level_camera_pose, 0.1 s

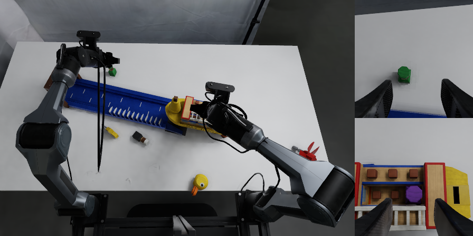R 143 669 307, 12 87 49, 98 -1 -22, 42. L -266 689 532, 12 80 59, 99 -4 -14, 50. Camera 851, 2 92 38, 100 -2 0
R536667327512587549598499478042 L433672383512580559599496486050

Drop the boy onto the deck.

R536666326512587548598499478043 L431681386512582557598498482049
